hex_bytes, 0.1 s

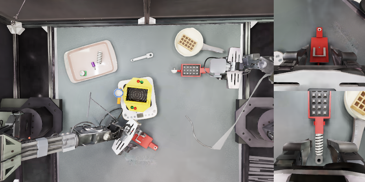R 288 738 66, -34 94 1, 0 -1 100, 32. L -31 728 -228, 54 77 -34, -55 1 -84, 50. Camera 773, -6 100 -3, 100 6 0

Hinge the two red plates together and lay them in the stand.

7FF7FE80D8008008006547F680380F80080080013F
